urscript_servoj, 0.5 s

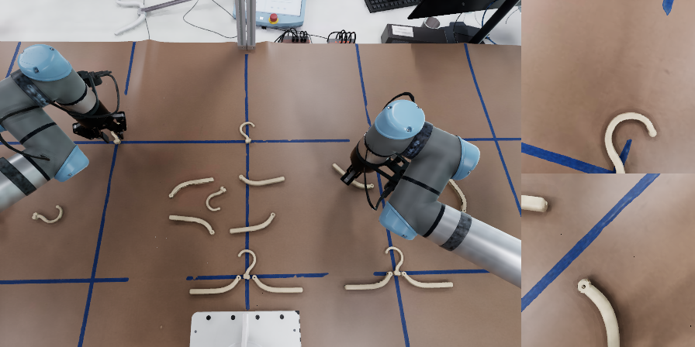R joints 40 -70 96 -79 117 -166, 466 -307 36, 0 0 -100, -70 71 0, 32. L joints -52 -119 -75 -109 -125 -65, 606 384 35, 0 0 -100, 28 -96 0, 39. Camera 190 -22 798, 36 -3 -93, -3 -100 2
servoj([0.7024, -1.2295, 1.6804, -1.3820, 2.0408, -2.8935]) # right
rq_move(161) # right
servoj([-0.9160, -2.0711, -1.3145, -1.9024, -2.1747, -1.1402]) # left
rq_move(141) # left

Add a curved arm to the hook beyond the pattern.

servoj([0.7054, -1.2183, 1.6606, -1.3744, 2.0426, -2.8953]) # right
rq_move(162) # right
servoj([-0.9219, -2.0632, -1.3061, -1.9133, -2.1768, -1.1410]) # left
rq_move(143) # left
